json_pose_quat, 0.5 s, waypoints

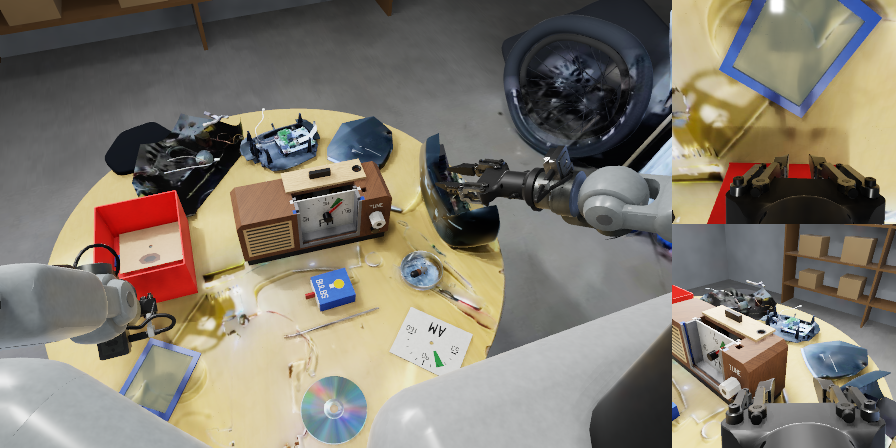R 549 -229 194, 76 47 -45, 56 -82 9, 46. L 528 401 48, 42 -2 -91, 3 100 -1, 24. Camera -6 195 891, 58 -20 -79, -33 -94 0
{"right": {"position": [0.549, -0.229, 0.194], "rotation": [0.119, -0.806, -0.274, -0.511], "gripper": 0.046}, "left": {"position": [0.528, 0.401, 0.048], "rotation": [0.214, 0.015, 0.977, -0.006], "gripper": 0.024}}

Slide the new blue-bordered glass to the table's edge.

{"right": {"position": [0.549, -0.230, 0.194], "rotation": [0.119, -0.806, -0.274, -0.512]}, "left": {"position": [0.491, 0.359, 0.038], "rotation": [0.185, 0.238, 0.953, -0.042], "gripper": 0.023}}
